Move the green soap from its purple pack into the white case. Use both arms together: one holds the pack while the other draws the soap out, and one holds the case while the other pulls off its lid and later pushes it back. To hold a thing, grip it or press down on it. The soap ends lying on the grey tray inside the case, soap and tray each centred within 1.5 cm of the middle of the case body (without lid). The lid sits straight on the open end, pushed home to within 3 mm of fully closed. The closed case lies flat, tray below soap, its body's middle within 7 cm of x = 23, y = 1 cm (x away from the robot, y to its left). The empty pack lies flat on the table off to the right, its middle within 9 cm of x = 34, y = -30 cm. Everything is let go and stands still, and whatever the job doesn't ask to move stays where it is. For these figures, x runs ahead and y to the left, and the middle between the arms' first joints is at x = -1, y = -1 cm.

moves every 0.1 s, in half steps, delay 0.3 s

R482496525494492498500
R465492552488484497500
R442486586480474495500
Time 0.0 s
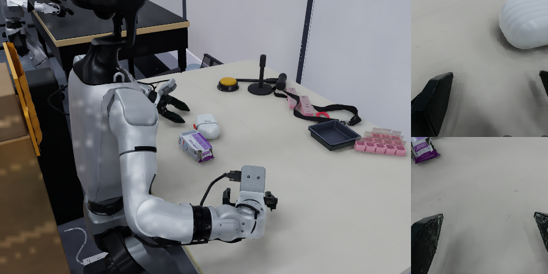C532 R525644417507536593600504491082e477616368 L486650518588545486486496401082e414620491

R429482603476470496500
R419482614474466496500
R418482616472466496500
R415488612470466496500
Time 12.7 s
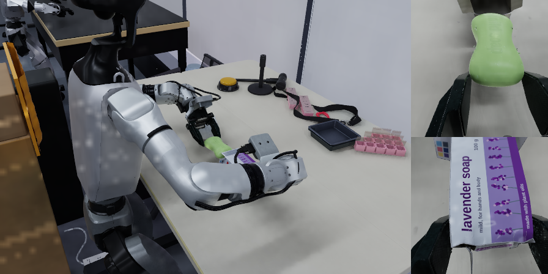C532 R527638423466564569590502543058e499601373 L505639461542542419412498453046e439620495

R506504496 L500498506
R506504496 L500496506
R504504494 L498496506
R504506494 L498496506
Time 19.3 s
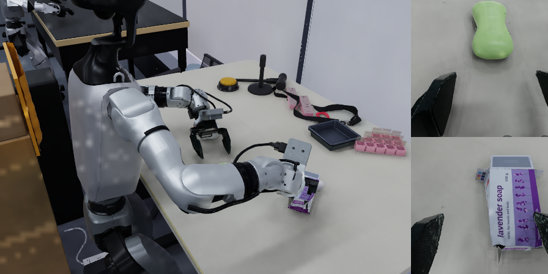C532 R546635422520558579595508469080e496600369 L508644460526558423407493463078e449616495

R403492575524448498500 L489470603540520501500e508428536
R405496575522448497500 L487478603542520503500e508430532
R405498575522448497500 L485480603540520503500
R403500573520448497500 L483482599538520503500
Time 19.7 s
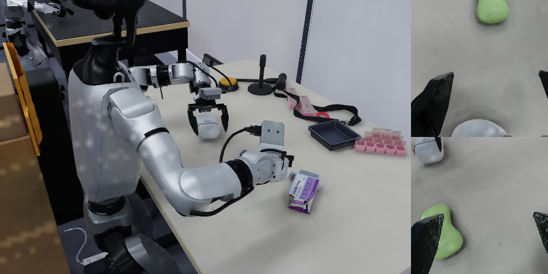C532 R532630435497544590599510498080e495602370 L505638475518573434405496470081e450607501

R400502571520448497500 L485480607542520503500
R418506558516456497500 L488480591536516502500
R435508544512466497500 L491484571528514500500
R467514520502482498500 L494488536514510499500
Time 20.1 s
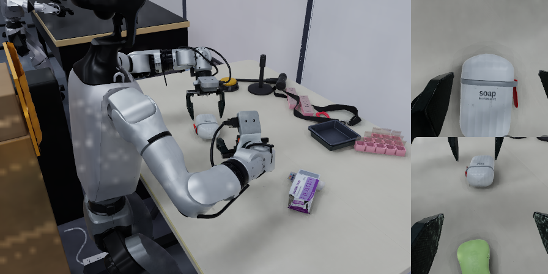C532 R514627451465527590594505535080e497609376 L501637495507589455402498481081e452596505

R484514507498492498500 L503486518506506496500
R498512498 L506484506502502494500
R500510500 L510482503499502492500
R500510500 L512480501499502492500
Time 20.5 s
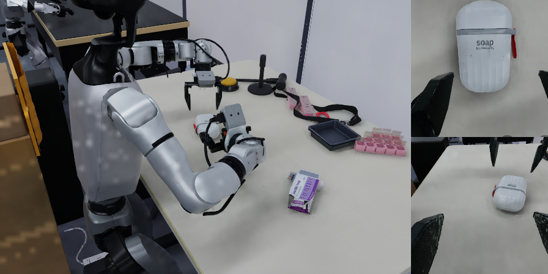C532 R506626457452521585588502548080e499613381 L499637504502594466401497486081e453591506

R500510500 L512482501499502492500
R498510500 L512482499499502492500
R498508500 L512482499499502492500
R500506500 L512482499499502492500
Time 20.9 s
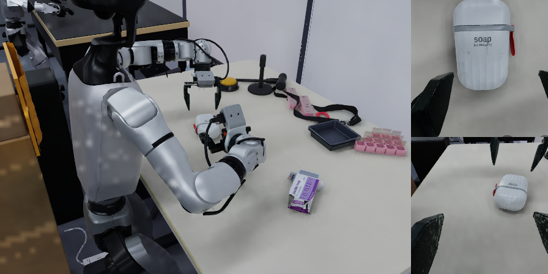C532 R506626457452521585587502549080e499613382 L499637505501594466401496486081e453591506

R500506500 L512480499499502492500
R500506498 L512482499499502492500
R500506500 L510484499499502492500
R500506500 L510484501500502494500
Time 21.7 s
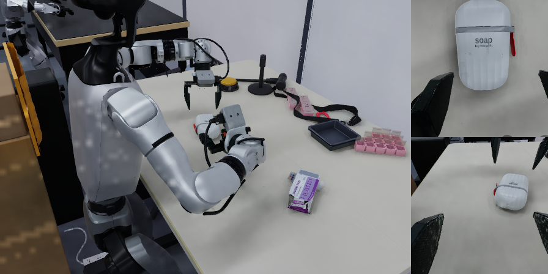C532 R506627457452522585587502549080e499613382 L499636504502594466401497486081e453591506

R500506500 L506490500
R500504498 L506490502
L506490502
L506490502
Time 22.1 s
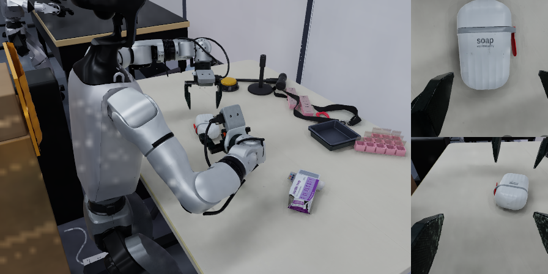C532 R506627457452522585587502549080e499613382 L499636504502594466401497486081e453591506

L506490502
L506490500
L506490500
L506490500
L506490502
L506490502
L509512507
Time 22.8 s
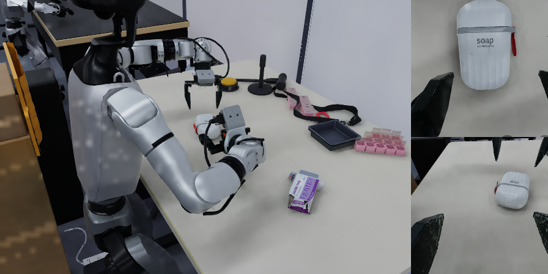C532 R506627457452523585587502549080e499613381 L499636504502594466401497487081e454591506

L511532513
L511554513
L507562514502498498500
L506558506
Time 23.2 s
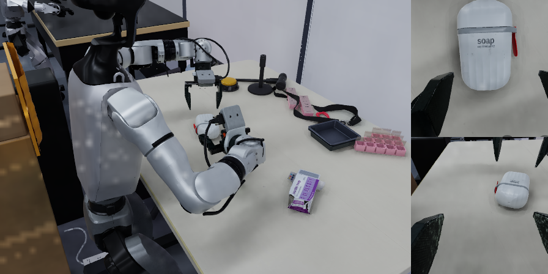C532 R506627457452523585587502549080e499613381 L500638504503594465401498487081e455592505

L504548502
L502536498
L502526498
L502512500
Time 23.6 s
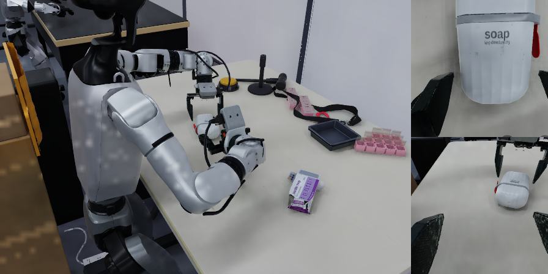C532 R506627457452523585587502549080e499613381 L501649505504594465401499486081e458596502

L502504500
hold
hold
L502498504
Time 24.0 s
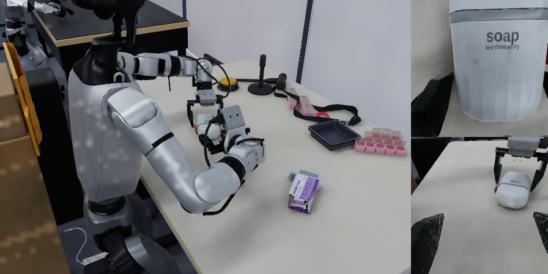C532 R506627457452523585587502549080e499613381 L501652504504594466401499486081e458598501

L502498504
L500498504
L502496502e500488504
L502496502
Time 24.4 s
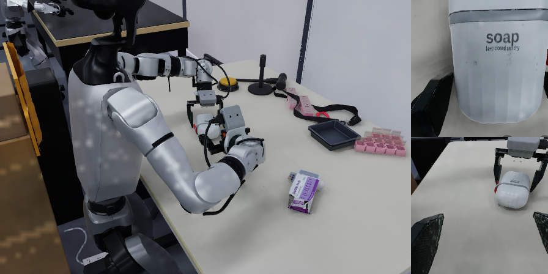C532 R506627457452523585587502549080e499613381 L501652504504594466401499486081e458598501

L504496500
L504498500
L506494500
L506494500
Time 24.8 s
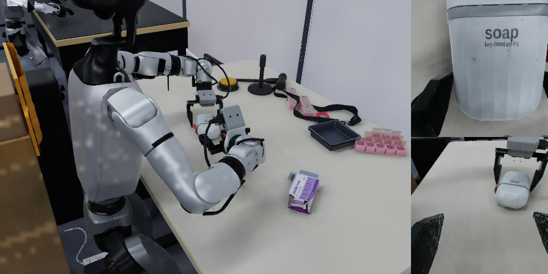C532 R506627457452523585587502549080e499613381 L500653505503594466401498486081e459597502

L506494500
L506494500
L506494500
L506494500500500498460
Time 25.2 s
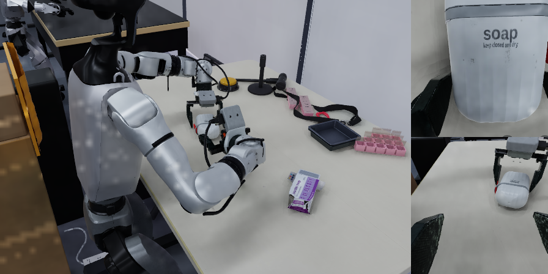C532 R506627457452523585587502549080e499613381 L500653505503594466401498486081e459597502

L506494500500500498460
L504494500500500498460
L504494500500500498460
L504494500500500498460
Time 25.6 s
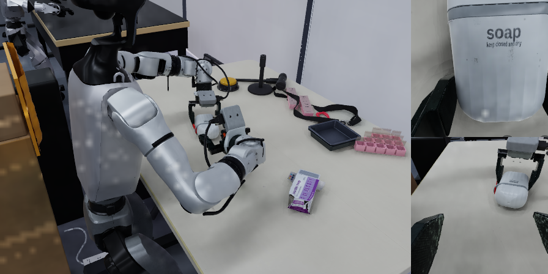C532 R506627457452523585587502549080e499613381 L501653505503594466401498486067e459597502

L504496500500500498460
L504496502
L504496502
L499484490500494498490
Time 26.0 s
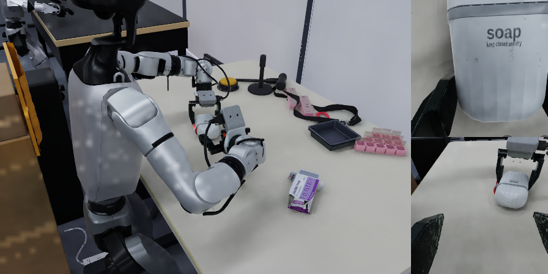C532 R506627457452523585587502549080e499613381 L501653505503594466401498486067e459597502

L496470476500490498490
L479474431500470498490
L470484386498456498490
L462500374498452500490
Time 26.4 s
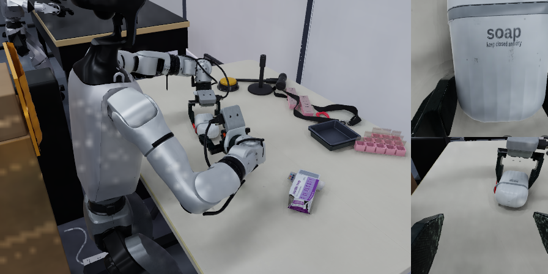C532 R506627457452523585587502549080e499613381 L500651505504594467401498483067e456596503

L470506382498456498490
L483512433500470498490
L496510472500486496490
L508504497500496496490
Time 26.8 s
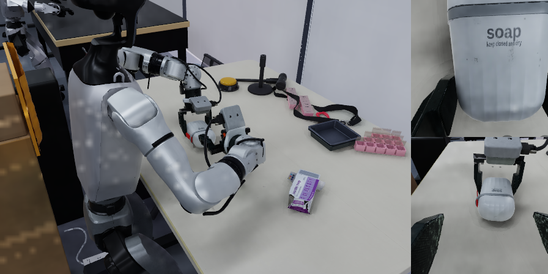C532 R506627457452523585587502549080e499613381 L494651488510594469408497461067e445595508

L506502500
L506500500500498498515
L506500500500498498515
L504500500500498498513
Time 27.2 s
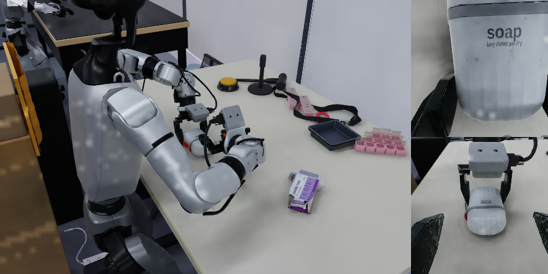C532 R506627457452523585587502549080e499613381 L492653482513594470412497453067e445597508

hold
L504498498491500493500
L506498496483500489500
L508494493471500482500
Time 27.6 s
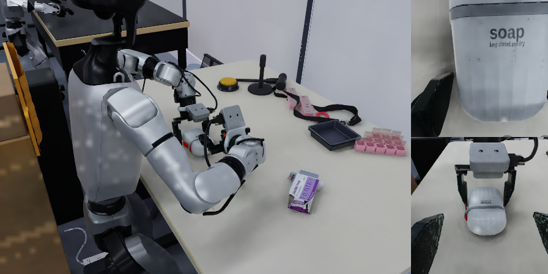C532 R506627457452523585587502549080e499613381 L492653482514594470412498452080e444598508

L507492491465500480500
L507490491469500480500
L509490491475500484500
L508490493485500489500
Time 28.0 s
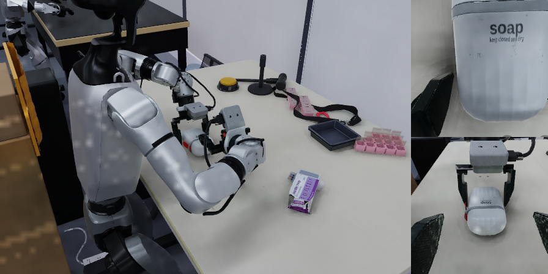C532 R506627457452523585587502549080e499613381 L492653482520590461412498452080e441599508

L508492497491500493500
L508492499
L508492501
L506492500
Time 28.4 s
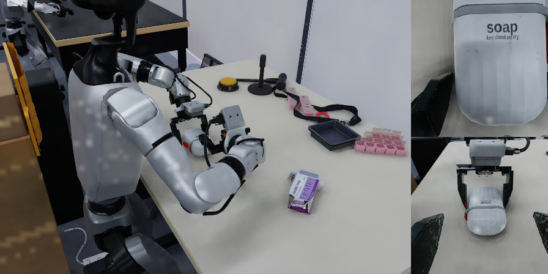C532 R506627457452523585587502549080e499613381 L492653481526582450412498452080e437600508

L506492500
L506492500
L506492500
L506492500
L506492500
L506492500
L506492500
L506494500
L504494500
hold
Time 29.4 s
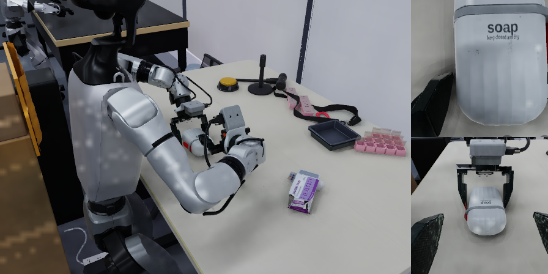C532 R506627457452523585587502549080e499613381 L493652481527582449412498452080e437600508

hold
hold
L502498500500500498460
L502500500500500500460
L502500500500500500460
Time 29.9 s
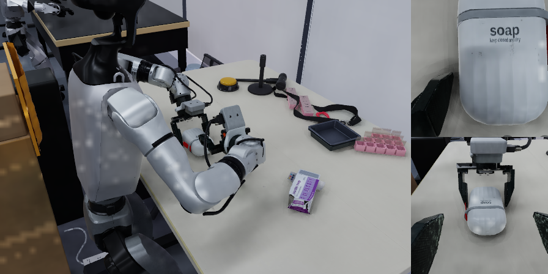C532 R506627457452523585587502549080e499613381 L493652481527581449412499452080e437600508

L500500500500500500460
L502488496492500495460
L505474492483500489460
L509468483469498482490
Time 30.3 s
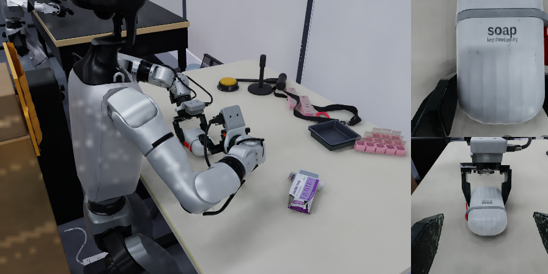C532 R506627457452523585587502549080e499613381 L493652481527581449412499452067e436600508

L513470481458498477490
L515476479454498473490
L518476477452498469490
L518478477452498469490
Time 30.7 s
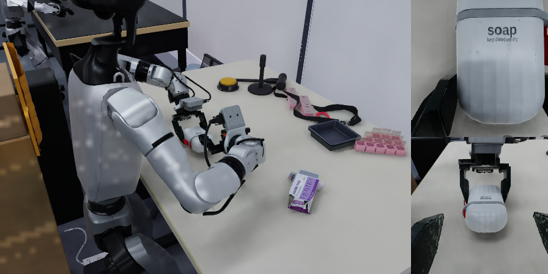C532 R506627457452523585587502549080e499613381 L493649479532573439413498451067e434601508

L517478481454498469490
L513482485462498474490
L509486491471498480490
L506490496483500489490
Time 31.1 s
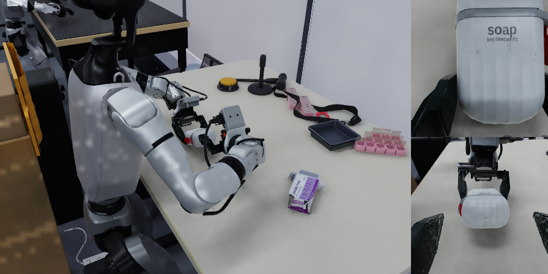C532 R506627457452523585587502549080e499613381 L496646474543543421413497451067e433609504

L502494498492500495490
hold
L500496498
L500498498
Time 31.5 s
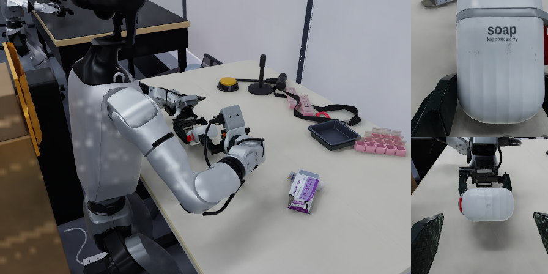C532 R506627457452523585587502549080e499613381 L497644473547530417413498450067e434613502

hold
hold
L502498496
L502498496
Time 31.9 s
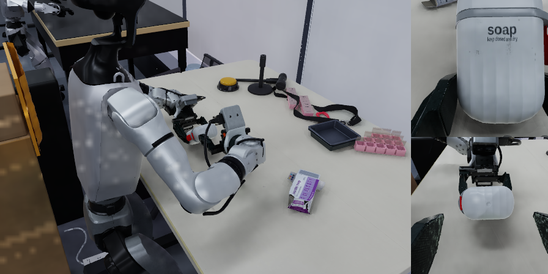C532 R506627457452523585587502549080e499613381 L497644473547529417413498450067e434613502

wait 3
R489510519498500498500
R480518537496500496500
R473526550494498494500
R471526548494498494500
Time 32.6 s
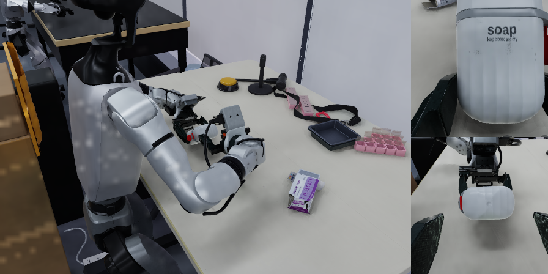C532 R505628457452523585587502549080e499613383 L497644473547528416413498450067e434613501

R476524536
R482518525
R491508513
R496504506
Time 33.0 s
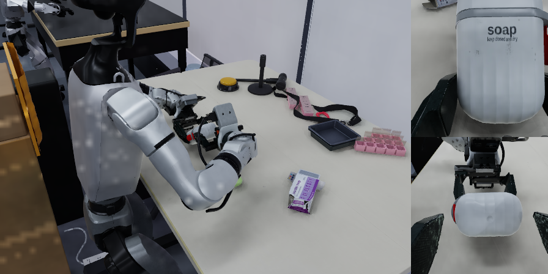C532 R501632465452527584587501549080e499615386 L497644473547528416413498450067e434613501

hold
hold
R498500502500500500460
R498500502500500500460
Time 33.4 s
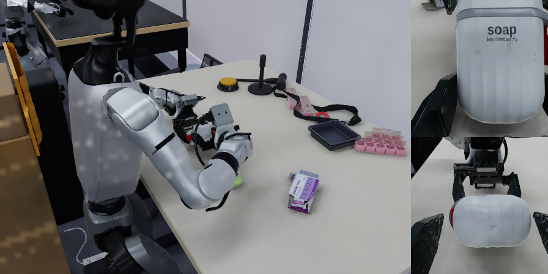C532 R500632467452527584587501549080e499616388 L497644472547528416413498450067e434613501

R498500502500500500460
R496500502500498502460
R498500502500498502460
hold
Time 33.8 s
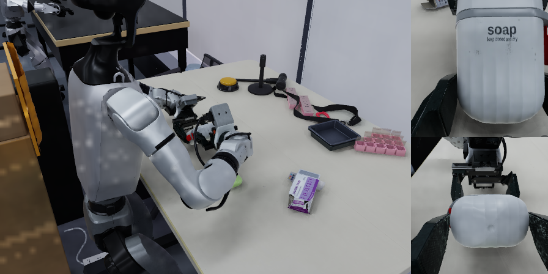C532 R500633467453527584587501549068e499616388 L497644472547528416413498451067e434613501

R500496496
R501492492
R511478477
R520464465
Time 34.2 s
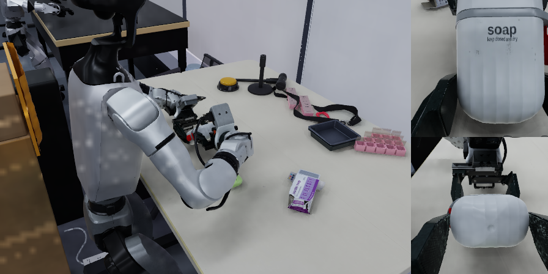C532 R501633467452527584587501549068e499616388 L497644472547528416413498451067e434613501

R522462462 L496504504
R516464471 L496504504
R505474484
R501484492
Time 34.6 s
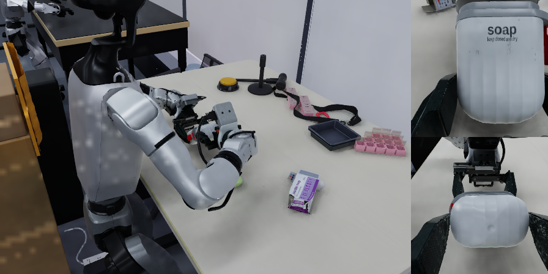C532 R504629462453529584587501548068e500614385 L497644472547528416413498451067e434613501

R498492498
R498494498
R498494498
R500494498
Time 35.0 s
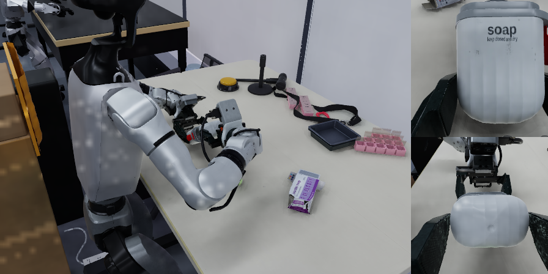C532 R505627460453528584587501549068e501612383 L497644472547528416413498450067e434613502

R500494500
R500496500
R500496500
R500494500
R500496500
R500496500
R500494500
R510506501490504497490 L500502500506500504490
R522516505477508491490 L500502502510500505490
R535532508461510485490 L498506502519500511490
R541546509451514481490 L500506500521500513490
R547554507445516480490 L500506500523502513490
R550558505443518480490 L500506498523502513490
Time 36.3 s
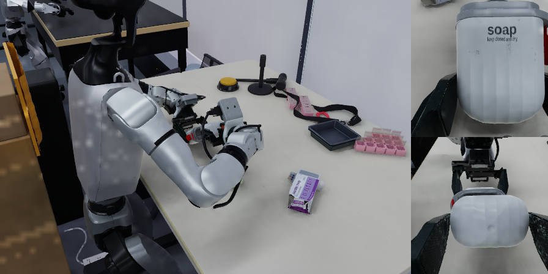C532 R507628461456539581588502547068e503609385 L497644473546534418413497450067e433611503

R550558505443518480490 L498508500525500514490
R550558503443518480490 L498508502525500514490
R552558501443518480490 L498508502525500514490
R556558498442520478490 L500508502525500514490
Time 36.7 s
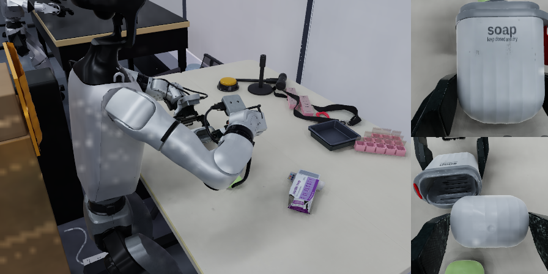C532 R515635463469568567592503539068e509604394 L497645473543548423413497450067e433607505

R544558497455516483490 L498508504525500514490
R534558492469512488490 L498506504525500514490
R523544490484508493490 L498506504521500511490
R514526497494502494490 L500506504517500509490
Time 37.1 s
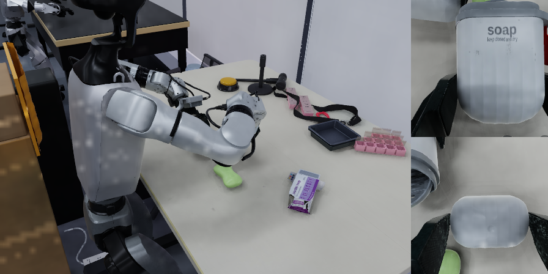C532 R522644465483588545595503530068e512600405 L496646473538562431413497450067e434603507

R510510501 L500504506510498503490
R506504502 L502502506506498502490
R504500502500500498514 L504500504
R504500500500502498514 L504500504
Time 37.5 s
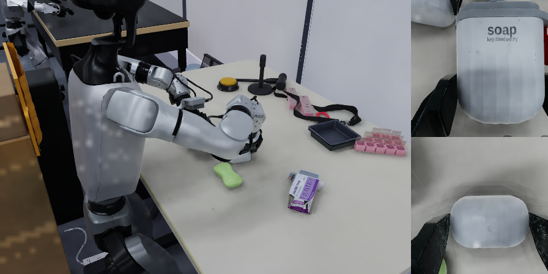C532 R524650464486591539596503527068e512601409 L496647474534570437414496450067e436601508

R504500500500502498513 L504500502
L504500502
R502496504 L504500502
R502496504 L504500502
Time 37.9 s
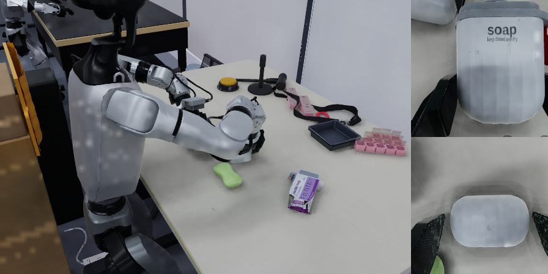C532 R524651464487591538596503527080e512601409 L495647474533571438414496449067e436601508

R502496504 L504498502
R502496504 L504498502
R502496504 L504498502
R502498502 L504498502
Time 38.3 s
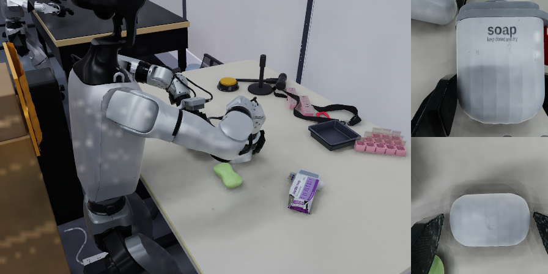C532 R524651464487592538596503527080e512601409 L495647474534571438414496449067e436601508

L504498502
hold
hold
hold
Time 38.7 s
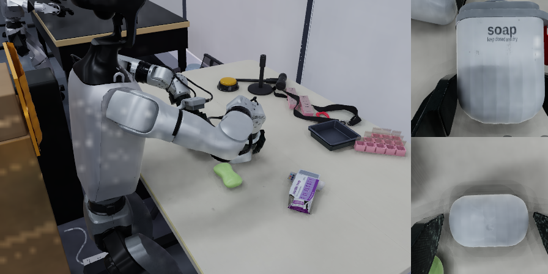C532 R525650464487591539596502527080e512601409 L496647474534571438414496449067e436601508

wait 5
R502480498
R502462496
R498446474510498505500
R493442454523494511500
R485458429539490517500
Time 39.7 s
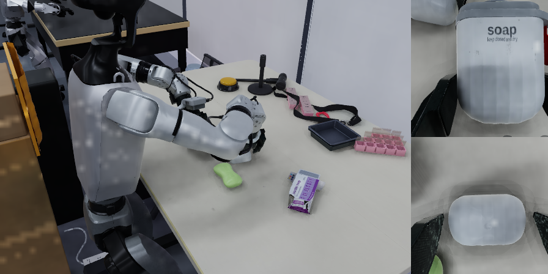C532 R525649464489591539596501526080e512601407 L496646474534571438414497449067e436601508

R475470426551486521500
R475474422559484520500
R479468425565484518500
R485470421567484516490
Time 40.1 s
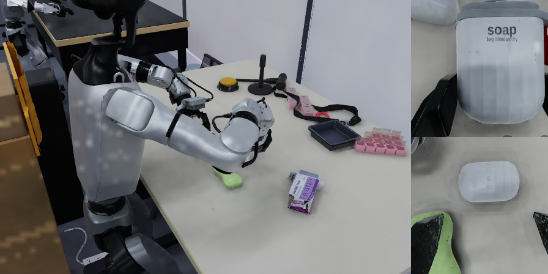C532 R525644449481583552596504527080e510600391 L496646474534571438414497449067e436601508

R494472414565486516490
R501474428555490510490
R504480438543494509500
R502488464524498506500
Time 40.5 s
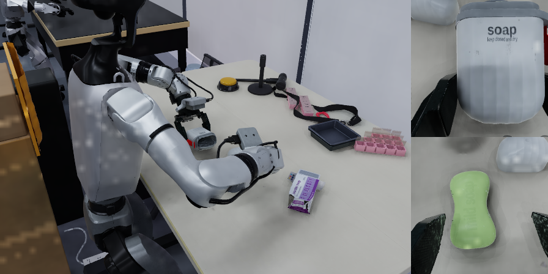C532 R520643434466557575592506538072e500603375 L496646474534571438414497449067e436601508

R503492480512502503500
R501496492
R500498494
R500498496
